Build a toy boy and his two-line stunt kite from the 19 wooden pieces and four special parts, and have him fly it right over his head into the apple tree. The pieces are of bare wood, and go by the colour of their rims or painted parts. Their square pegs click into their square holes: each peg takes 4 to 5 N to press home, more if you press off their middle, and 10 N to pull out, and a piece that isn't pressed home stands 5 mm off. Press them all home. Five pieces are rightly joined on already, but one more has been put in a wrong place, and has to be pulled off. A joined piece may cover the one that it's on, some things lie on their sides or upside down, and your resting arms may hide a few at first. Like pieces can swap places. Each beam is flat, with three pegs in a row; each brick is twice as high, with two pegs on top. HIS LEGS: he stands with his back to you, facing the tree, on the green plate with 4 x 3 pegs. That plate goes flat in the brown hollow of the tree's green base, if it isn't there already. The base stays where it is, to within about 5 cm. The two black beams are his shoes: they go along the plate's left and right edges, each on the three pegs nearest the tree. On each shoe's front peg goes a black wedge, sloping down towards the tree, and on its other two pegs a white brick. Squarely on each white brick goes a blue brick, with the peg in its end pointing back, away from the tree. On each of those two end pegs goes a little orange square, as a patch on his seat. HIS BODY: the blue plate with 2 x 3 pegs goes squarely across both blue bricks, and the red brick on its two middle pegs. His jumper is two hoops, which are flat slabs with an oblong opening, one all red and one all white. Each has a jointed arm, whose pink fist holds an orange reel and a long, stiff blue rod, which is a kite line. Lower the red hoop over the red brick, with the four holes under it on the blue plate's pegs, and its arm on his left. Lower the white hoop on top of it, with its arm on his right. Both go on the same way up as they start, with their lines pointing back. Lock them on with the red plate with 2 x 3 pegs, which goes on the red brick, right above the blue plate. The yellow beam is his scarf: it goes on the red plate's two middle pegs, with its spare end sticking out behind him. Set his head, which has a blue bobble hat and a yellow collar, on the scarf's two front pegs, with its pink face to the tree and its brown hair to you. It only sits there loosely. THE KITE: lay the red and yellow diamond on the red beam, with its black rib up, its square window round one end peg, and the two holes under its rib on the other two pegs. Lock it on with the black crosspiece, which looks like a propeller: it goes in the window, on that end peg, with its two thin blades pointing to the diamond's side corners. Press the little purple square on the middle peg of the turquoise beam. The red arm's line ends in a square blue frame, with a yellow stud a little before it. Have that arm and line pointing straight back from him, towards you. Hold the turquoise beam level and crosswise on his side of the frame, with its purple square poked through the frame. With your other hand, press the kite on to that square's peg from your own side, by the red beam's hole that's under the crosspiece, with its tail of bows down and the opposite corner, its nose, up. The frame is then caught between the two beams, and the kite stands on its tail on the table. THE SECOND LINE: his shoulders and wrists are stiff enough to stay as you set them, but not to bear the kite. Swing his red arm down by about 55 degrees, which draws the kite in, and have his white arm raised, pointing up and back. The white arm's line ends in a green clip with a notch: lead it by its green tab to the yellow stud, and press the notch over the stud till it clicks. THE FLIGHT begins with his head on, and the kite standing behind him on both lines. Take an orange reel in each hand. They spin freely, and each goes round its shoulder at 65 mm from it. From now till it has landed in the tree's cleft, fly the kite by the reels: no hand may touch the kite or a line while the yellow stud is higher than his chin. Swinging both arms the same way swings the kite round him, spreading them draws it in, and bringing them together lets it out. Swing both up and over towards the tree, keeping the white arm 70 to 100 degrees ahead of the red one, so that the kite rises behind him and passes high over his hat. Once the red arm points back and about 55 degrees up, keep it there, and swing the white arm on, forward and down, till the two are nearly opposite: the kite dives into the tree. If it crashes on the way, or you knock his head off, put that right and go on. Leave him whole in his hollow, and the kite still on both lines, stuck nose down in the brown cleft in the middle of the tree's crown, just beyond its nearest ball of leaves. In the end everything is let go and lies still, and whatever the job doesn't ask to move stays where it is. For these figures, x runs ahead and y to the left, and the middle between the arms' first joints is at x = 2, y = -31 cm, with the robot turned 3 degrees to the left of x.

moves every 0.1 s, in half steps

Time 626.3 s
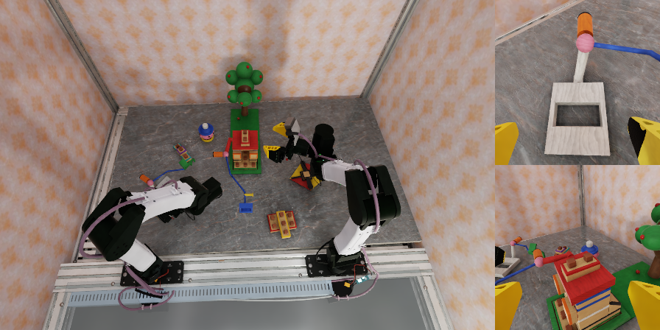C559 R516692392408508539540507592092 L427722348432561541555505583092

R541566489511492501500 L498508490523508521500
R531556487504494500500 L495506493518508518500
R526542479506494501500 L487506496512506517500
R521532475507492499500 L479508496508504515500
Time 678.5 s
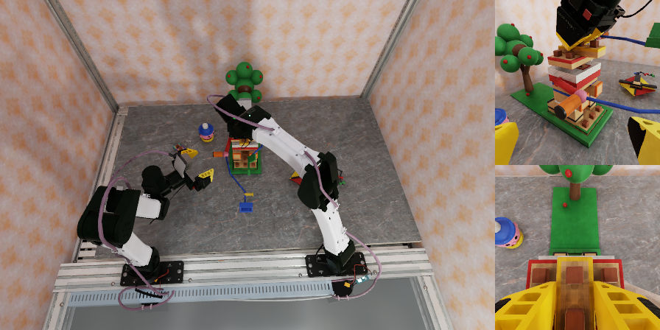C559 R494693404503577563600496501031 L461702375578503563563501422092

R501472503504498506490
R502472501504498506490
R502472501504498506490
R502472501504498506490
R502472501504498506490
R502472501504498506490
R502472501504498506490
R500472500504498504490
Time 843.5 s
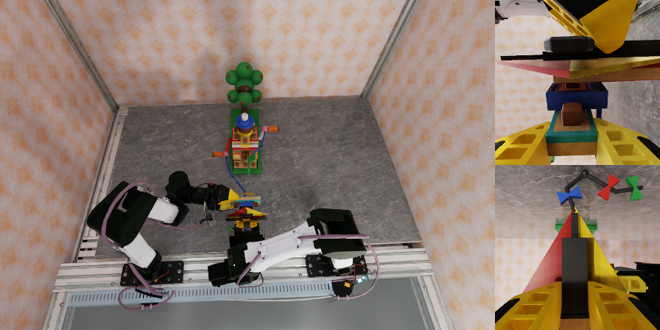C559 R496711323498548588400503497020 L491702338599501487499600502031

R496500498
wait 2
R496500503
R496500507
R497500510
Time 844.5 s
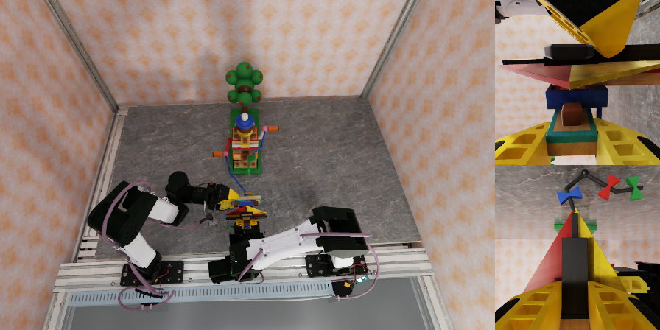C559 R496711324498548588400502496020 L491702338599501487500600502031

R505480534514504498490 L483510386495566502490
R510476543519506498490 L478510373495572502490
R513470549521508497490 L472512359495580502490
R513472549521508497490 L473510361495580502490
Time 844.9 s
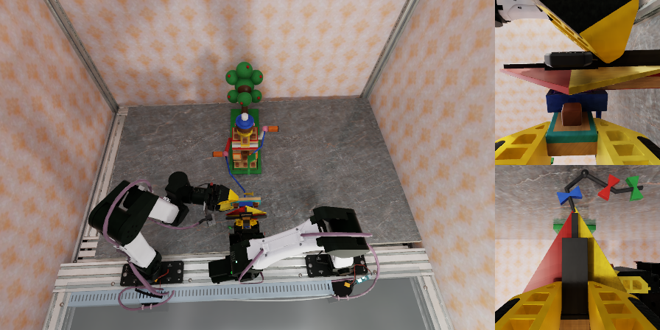C559 R496711324497548587400502496020 L491702337599500486500600501031

R513472546521508497490 L473510361495578502490
R513472546521508497490 L473510361495578502490
R513472546521508497490 L473510361495578502490
R511474541519508498490 L477510377495570502490
R509478536516506499490 L481508394497560501490
R507482530513506500490 L485508410497550501490
R505486525512504499490 L490506426497542501490
R503488521509504500490 L492506440497532501490
R503492517507504499490 L494504454500526500490
R502492514506502501490 L495504464500520500490
R502492514506502501490 L495504464500520500490
R501494512 L496502471500516500490
R499496511504502500490 L497502479500512500490
R500496509 L498502486500508500490
R498498508502502501490 L498502490500504500490
R497498505 L499502497500502500490
R498500504 L501500503500498500490
R496500503500500500490 L500500504
R498500504 L500500504
R496500503
R496500503
R498500504
R498500504
R498500504
R498500504
R498500504
R496500503
R496500503
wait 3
R496502498 L501500512500492500490
R498504495497498501490 L500498522500488500490
R497504492 L499498533501482498490
R496506489496498500490 L500496540501476498490
R496506489 L501496543503476499490
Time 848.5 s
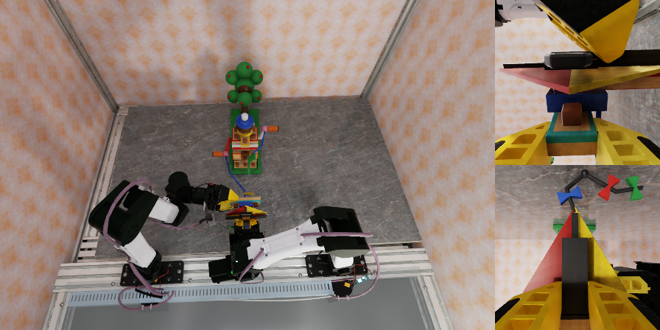C559 R496711324497548587400502495020 L491702337599500486500600501031

R496506489 L502496541503476499490
R496506489 L500496540503476499490
R498506490 L501496534503480499490
R497504492 L502498528500484500490
R498504495 L503498521500488500490
R498502495497500501490 L502498519500490500490
R498502495 L502498514500492500490
R499502497 L502498510500494500490
L502498510
R499502497 L502498510
R499502497 L502498510500494500490
R499502497 L502498510500494500490
R499502497 L502498510500494500490
R499502497 L502498510500494500490
R499502497 L502498510500494500490
R499502497 L502498510500494500490
L502498510500494500490
L501498512500494500490
L501498512500494500490
L500498509
L502498510
R495514497 L501500507
R492524498501500498490 L501502507
R490530497 L501504507
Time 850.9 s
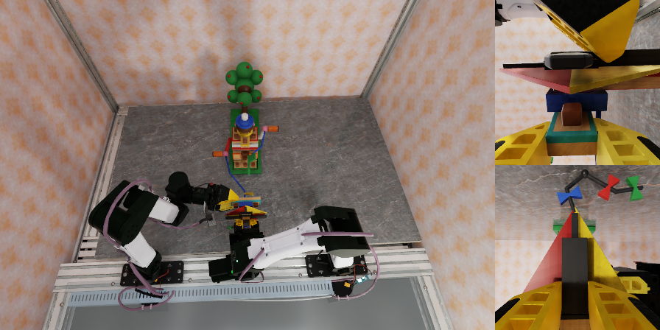C559 R496711324497549587400502495020 L491702337599501486499600500031

R490532497 L500506504503498499490
R492534498 L500508504
R492532498 L499508502
R492530498 L500508500503500499490
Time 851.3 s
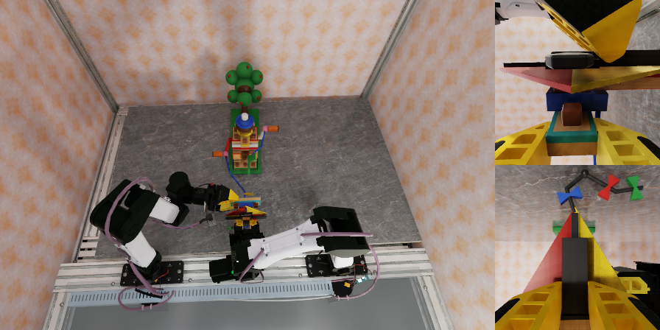C559 R496712324497549587400501495020 L491703337599501486499600499031

R494522499 L500506500
R498514499 L500504500
R500508500
R500502500
hold
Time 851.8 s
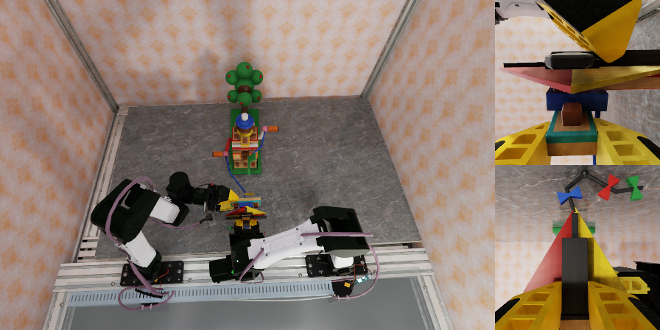C559 R496713324497549587400501495020 L491703337599501486499600499031

hold
hold
hold
hold
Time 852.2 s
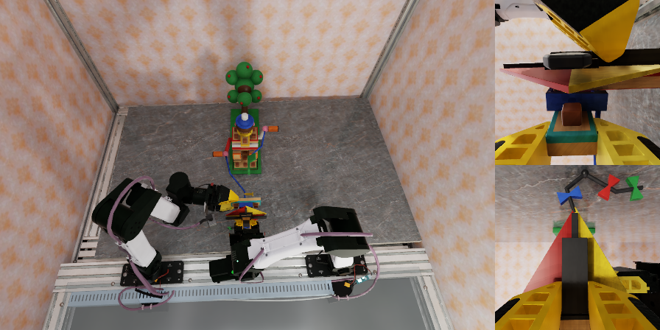C559 R496713324497549587400501495020 L491703337599501486499600500031

hold
hold
R500502500501500498514 L498502499500500500525
R500502500501500498511 L498502499500500500525
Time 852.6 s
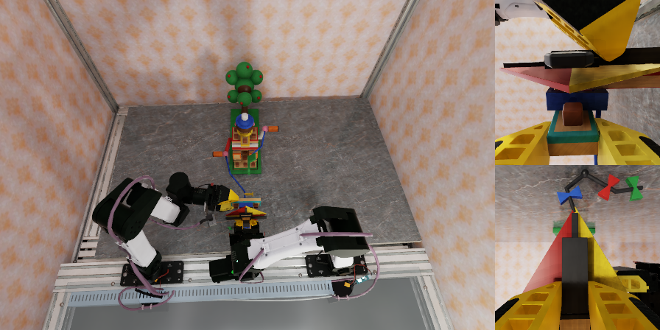C559 R496713324497549587400501495021 L491703338599501486500600501033

R500502500501500498509 L499502497500500500521
L499504488499506502500
L497504483497510501500
L496506480497512501500
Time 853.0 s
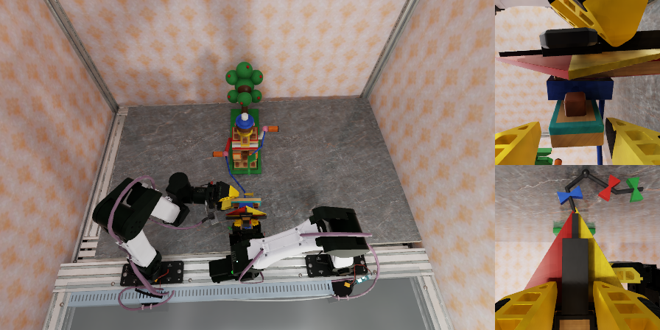C559 R496713324497549587400502495031 L491703340600500492500600502054

R496480480499500502500 L473498482500512500500
R495460462 L448490483503514499500
R498446450498500504500 L433482496504512500500
R511446443 L431472499507514499500
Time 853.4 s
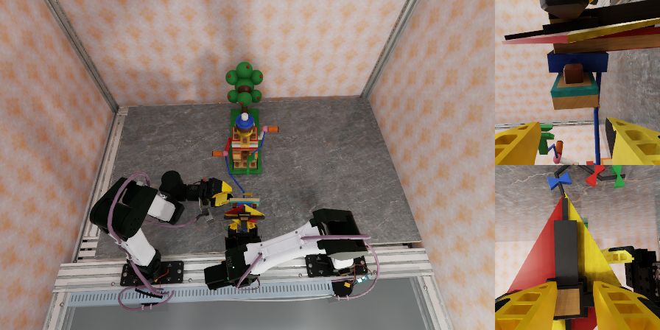C559 R492707319493549587400497494031 L484702345600500498501600504054

R523454458493508501500 L445460506507514499505
R532462471487512504500 L457456519506510501505
R533470483484514505500 L468454524504508500500
R531478487479516507500 L470448530502506501500
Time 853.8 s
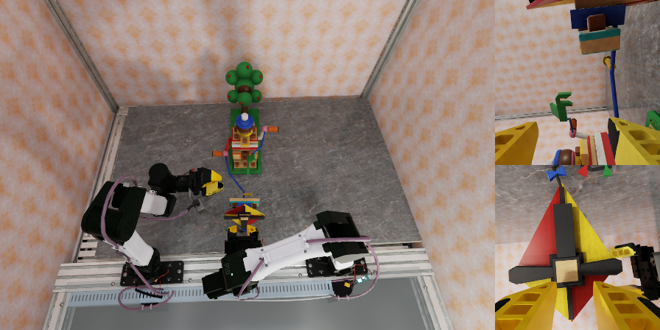C559 R493701315494551586400493498031 L477696353600498504502599511058

R527478487473518513500 L467450530499502502500
R526478488470518516500 L466446532497502501500
R527474491468520520500 L466442532497500501500
R526470493467520522500 L465444534493500501500
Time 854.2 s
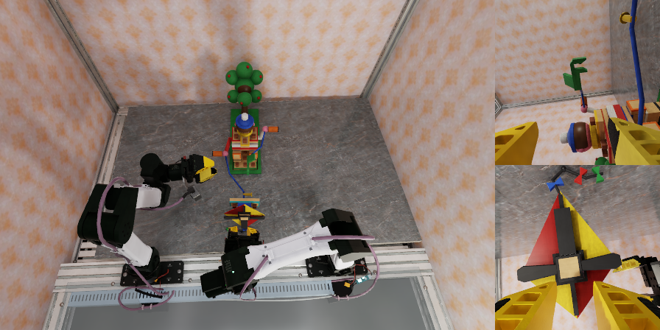C559 R493699313495559580401485505031 L471689363599497513501599516058

R525472495468520520500 L468448524490500502500
R523472494464522522500 L476460530476500504500
R522470491461524525500 L482474536462500504500
R521464488456524530500 L489488544449500504500
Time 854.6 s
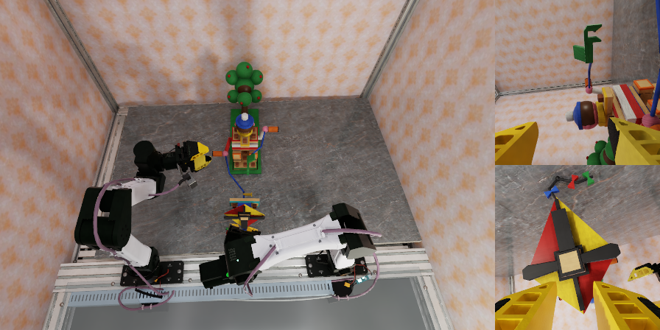C559 R493696313495569572404476516031 L468683371598498519500600509058

R522460487454524533500 L489500544442498505500
R522456482453524532500 L491504536437496505500
R520456479452524534500 L491506527437496506500
R516456477450522533500 L490504515435496505500
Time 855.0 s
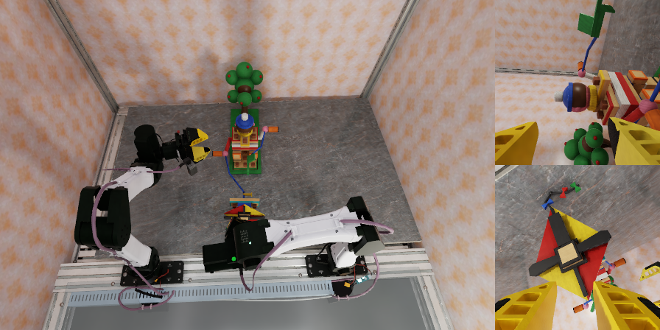C559 R493690312490580559411466531031 L466682380596506526498599486058

R517454475450522533500 L490500506437498505500
R518448473449520535500 L487506498436498504500
R517444470451518536500 L488512492436500504500
R518442469451518536500 L487526489435502501500
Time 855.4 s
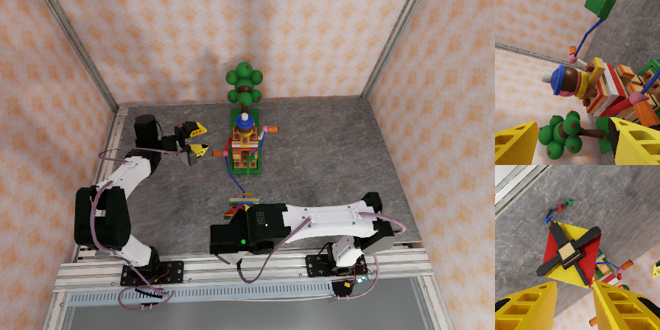C559 R493683311482587545421460546031 L464682385593517531496592462058

R516440468450518538500 L487538489435506497500
R514452476452522534500 L488552487432506493500
R512464484454526530500 L489552486433506491500
R507484495455534522500 L489540481436506490500
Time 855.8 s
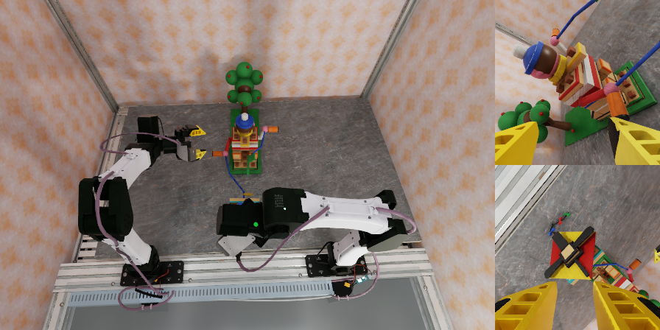C559 R495677311475591533432459561031 L462692388592528528496578438059

R502500501457538519500 L489528481439506488500
R497508505458542517500 L488522479440506486500
R495516506459542515500 L490524475438504485500
R494514508459542515500 L491520473437504482500
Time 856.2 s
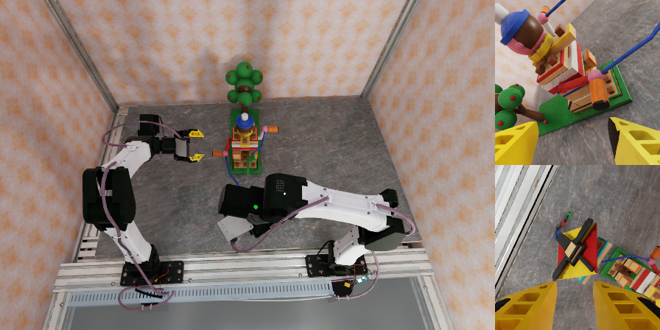C559 R496678315476593526447465577031 L459699389591534524497563422059

R489514508461542516500 L492518471436504481500
R487512509460544518500 L497514470438502480500
R484510510462544519500 L502512465439502479500
R483506512462544522500 L524506465450502480500
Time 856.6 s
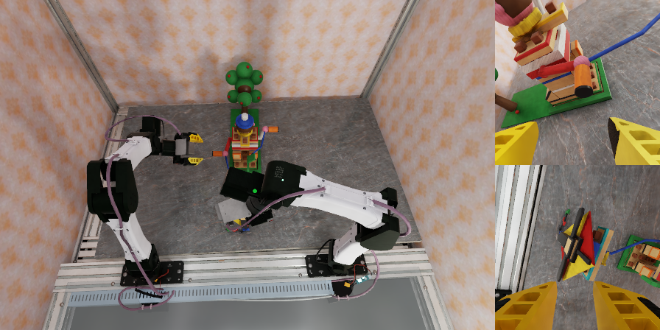C559 R497680321479596519471475592031 L457707389590540517499541409059

R480504513463544524500 L542500474460502478500
R478502513462544526500 L538488477470504479500
R477500515462544526500 L532486476479506480500
R476502517462544526500 L521486475481506479500
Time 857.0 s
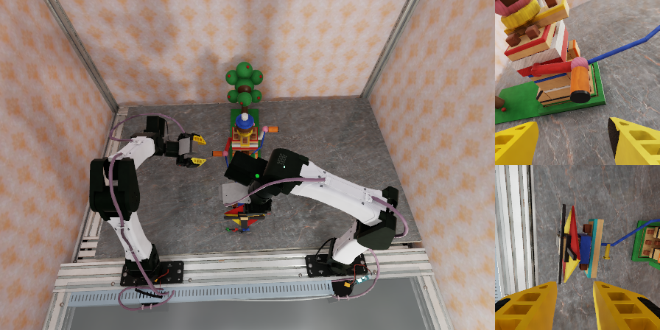C559 R498681327476596513495486599031 L460708388590541515501533406059

R476500517464542527500 L516486477483504480500
R475498519464542527500 L516484477486506479500
R477496520464542527500 L517484475486506479500
R476496522464542527500 L517484475486508479500
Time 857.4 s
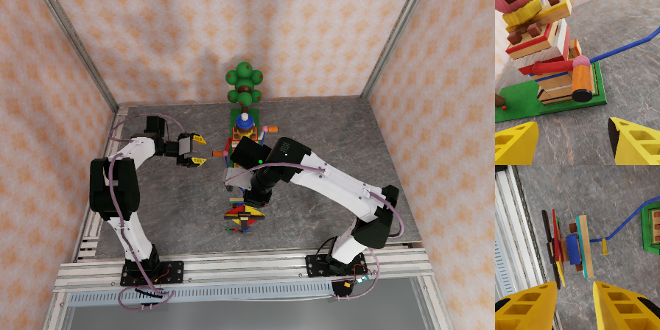C559 R499682332473596507518498598031 L460708389590540516502533406059

R476494522466542528500 L516484472486508479500
R477490524467542530500 L516482472485508481500
R479488525467542530500 L516482472485508481500
R479488528467542530500 L516482472485508481500
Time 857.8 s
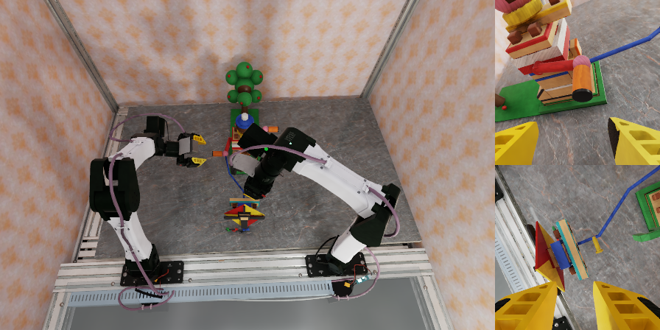C559 R500682339468595503540511591031 L460708389590541516502533406059

R479488528467542530500 L516482472486508479500
R481486529467542530500 L516482472486508479500
R482484531466542532500 L517482475487508480500
R482482531468540533500 L517482475487508480500
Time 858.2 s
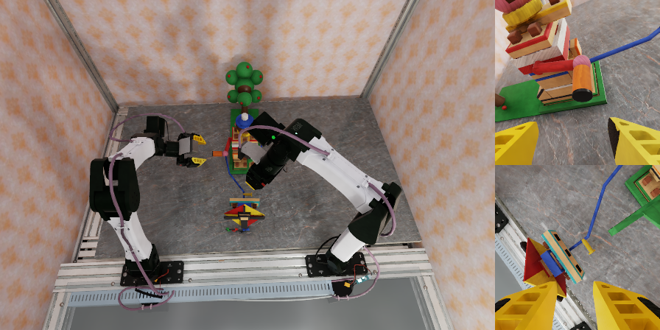C559 R502681344463593500557523579031 L460708389590541516502533406059

R483482534468540533500 L517482475487508480500
R483480534470540534500 L517482475487508480500
R487478536470540534500 L517482475486508479500
R488476537470540534500 L515482474487508480500
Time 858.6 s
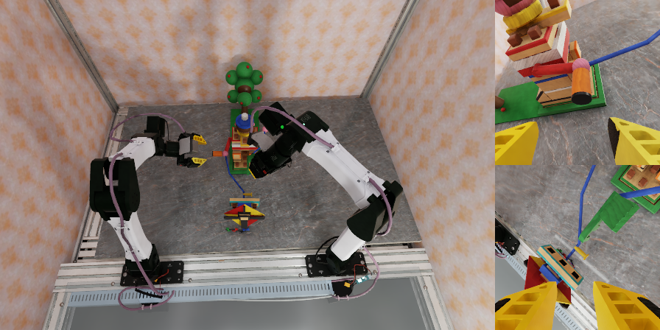C559 R505681352454589499573538557031 L460708388591539515502532405059

R490476538469538536500 L513484478488506483500
R492474538471538537500 L510488480489506486500
R494470539472538538500 L509488482491506487500
R493468537473534536500 L511486483491506487500
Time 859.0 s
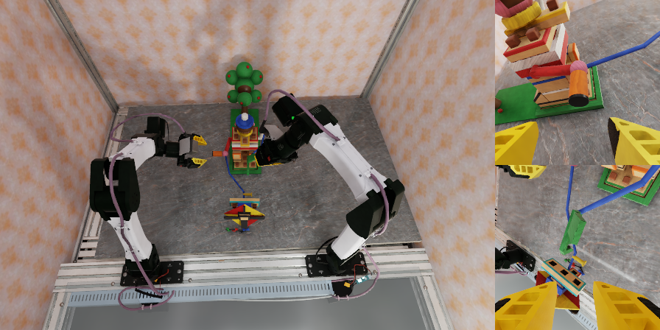C559 R509680359447585500580550534031 L461708388591539514502530405059

R491472531476530535500 L511486483494506486500
R488472528479524532500 L510486485494506486500
R482472518488516530500 L510486485494506486500
R482472513488512528500 L510486485494506486500
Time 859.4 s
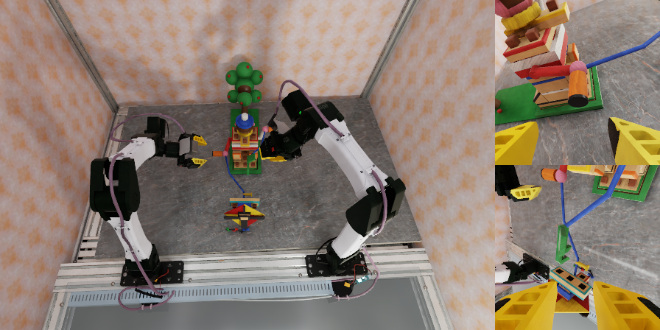C559 R511679363442581500580557518031 L461708387591538514502530405059

R482474513491510527500 L510486485493506487500
R488476516491510527500 L510486485493506487500
R489476517492510525500 L509488487495504488500
R488478516490510524500 L508488488496504489500
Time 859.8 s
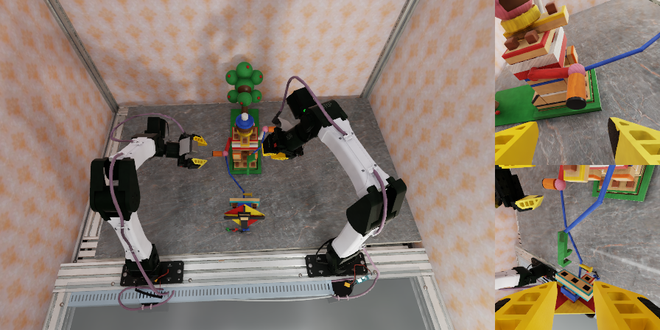C559 R512678365439579501579561510031 L461708387592537513502529404059

R488478516490510524500 L507488490496504489500
R483478512493506523500 L506486492498504490500
R480476508497502523500 L506486492498504490500
R478476505501498521500 L506486492498504490500
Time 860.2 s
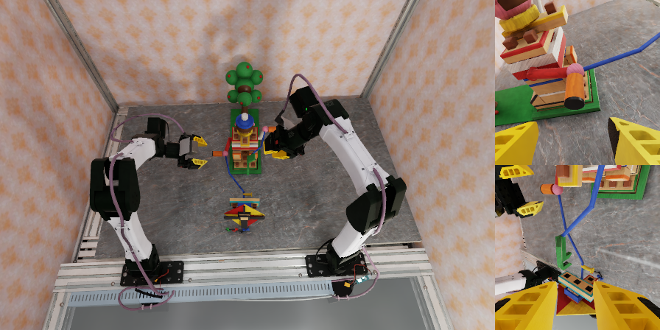C559 R513678366438578501578562504031 L461708387592537513502528404059

R479478503501498521500 L506486492498504490500
R480478504502498519500 L506486492498504490500
R480478504502498519500 L505490494497504492500
R480478504500498518500 L503492495498502495500
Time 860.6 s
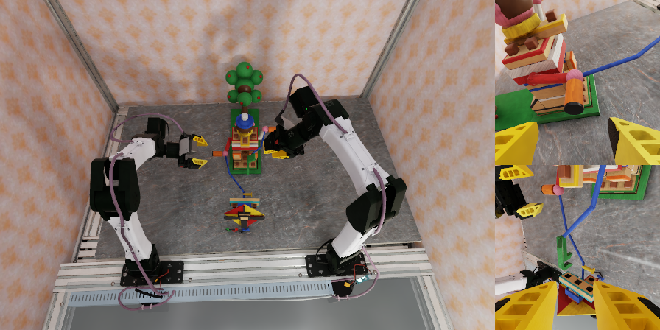C559 R513678367437578501578563504031 L462707386593534512502528404059

R480478504502498519500 L502496496
R480478504502498519500
R480478504502498519500
R481478502502498519500
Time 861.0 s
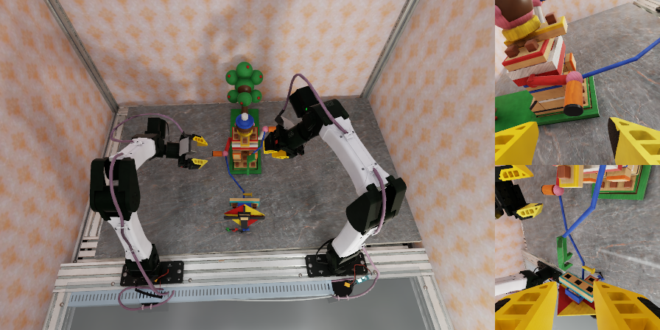C559 R513678367437578502578563504031 L462706386594533511502528404059

R481478502502498519500
R482482500501496516500
R485484499499496515500
R486484497499496515500
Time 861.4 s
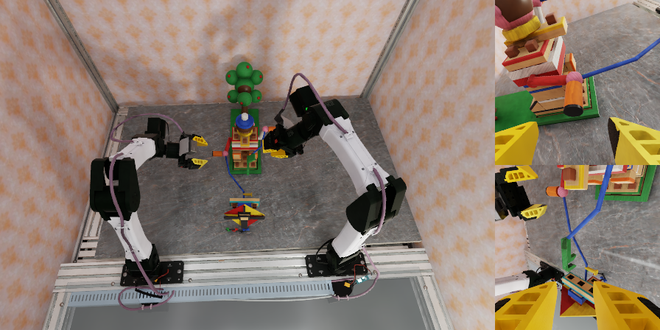C559 R512677367436576502576564504031 L462706386594533511502528404059

R487484498500498513500
R487486498500498513500
R487486498500498513500
R487486498500498513500
R487486498500498513500
R487486498500498513500
R487486498500498513500
R488486496500496513500
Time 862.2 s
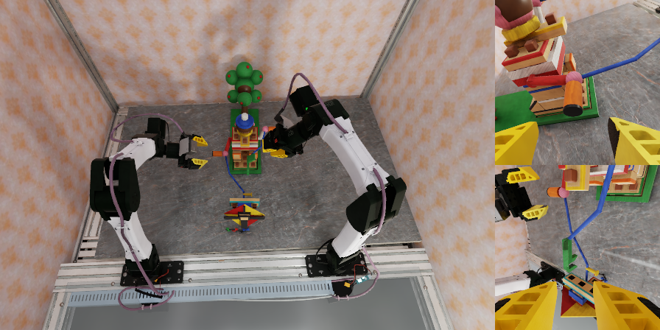C559 R512677367435576502576565504031 L462706386594533511502527404059

R488486496498496513500
R490488497499498511500
R491490496500498509500
R492490498500498509500
R493490496500498509500
R493492496500498509500
R493492496500498509500
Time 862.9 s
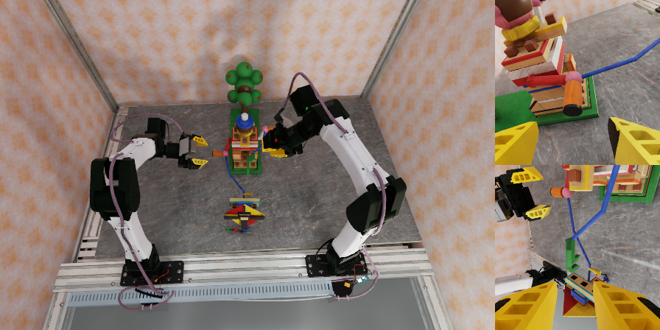C559 R511676367434575502575566504031 L462706386594533511502527404059

R493492496498498508500
R493492496498498508500
R493492496498498508500
R493492496498498508500
R493492496498498508500
R493492496498498508500 L511502501
R493494496499498506500 L521506502
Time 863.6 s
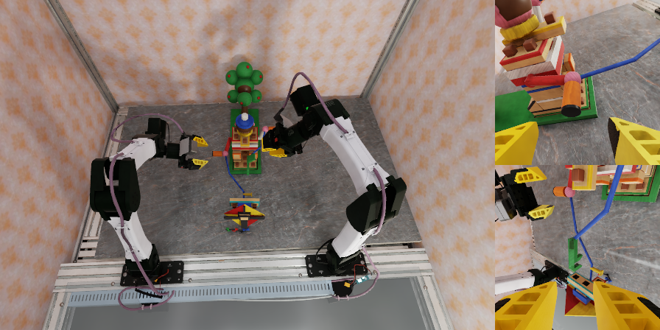C559 R511676367432574501574568504031 L463707385594533510502525403059

R495496497 L529506505
R496498498 L530502515506500501500
R499498497 L525498521509500500500
L520500523511498501500
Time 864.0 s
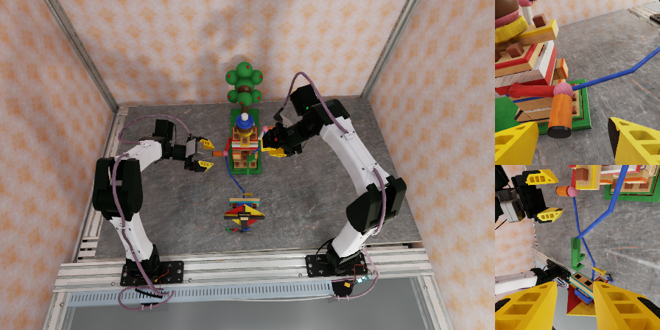C559 R511675367431573501573568504031 L468708384594533507500522402059

L517504524511498501500
L510506521510496503500
L510508521510496503500
L510510521508496502500
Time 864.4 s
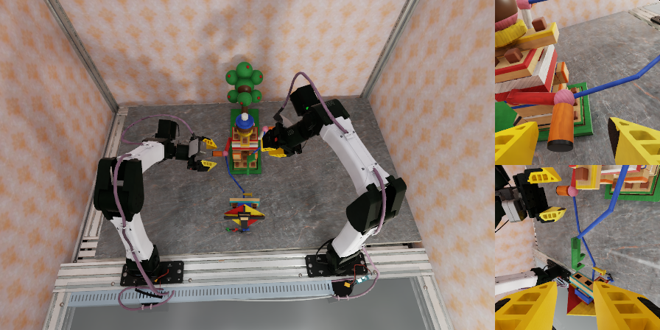C559 R510675367431573501573569504031 L470708384595532507500522402059

L513510522510496503500
L513510522510496503500
L507510521509496504500
L500510522509496504500
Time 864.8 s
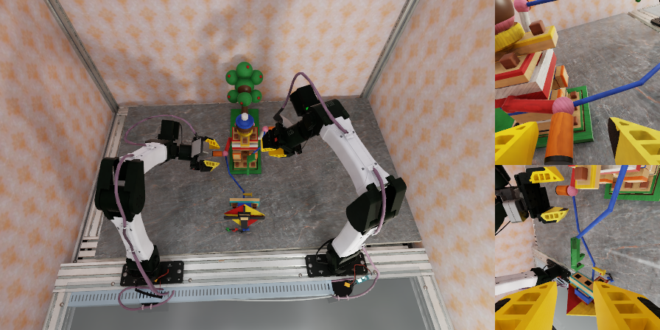C559 R510676367431573501573569504031 L473708384595531506500522402059

L497510523509496504500
L497510523511496505500
L496510522511496505500
L496510522511496505500
L496510522511496505500
L496508522511496505500
L496508522511496505500
L496508521509496504500
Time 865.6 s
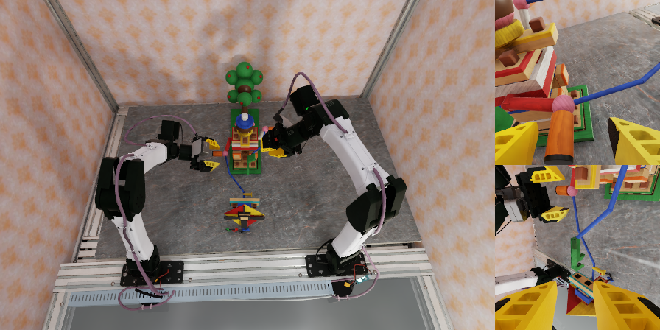C559 R510676367431573501573569504031 L473708384595531507500522402059

L496504521509496504500
L497504519509496504500
L497504519509496504500
L497504519509496504500
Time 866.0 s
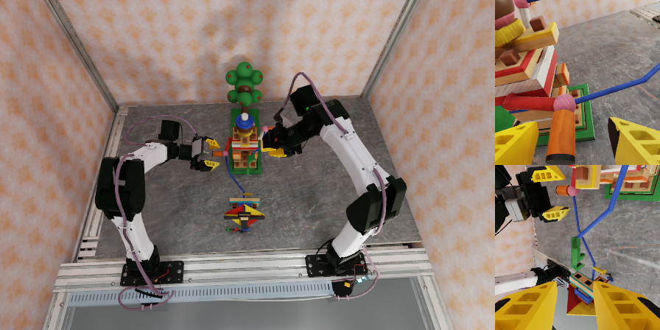C559 R511675367431573501573569504031 L472709384595532507500523403059

L497504519507498504500
L498504517507498504500
L498504517507498504500
L498500517508498502500
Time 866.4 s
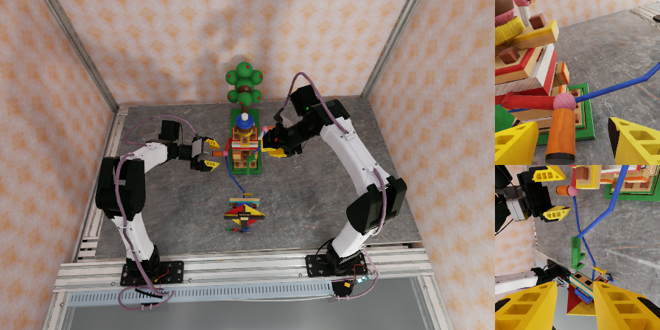C559 R511675367431573501573569505031 L472709385595532507500522403059

L498500517508498502500
L498500517508498502500
L498500517508498502500
L498500517508498502500
L496500516507498504500
L497498514507498504500
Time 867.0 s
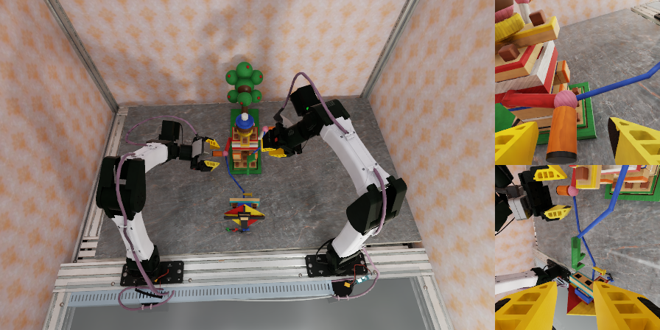C559 R511675367431573501573569505031 L472710385594532508500523403059

L498494513508498502500
L497492510506498501500
L497492510506498501500
L498494508
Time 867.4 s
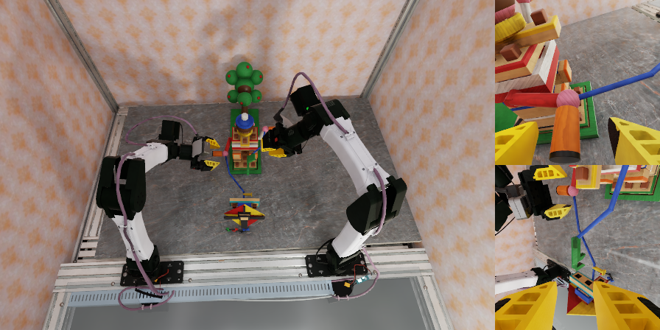C559 R511675367431573501573569505031 L472710386594532508500524403059

L498494508
L499494506
L497494505
L497494505
L497496505
L497494505
L497494505
L497494505
L497494505
L497496505
L498494504
L498494504
L498494504
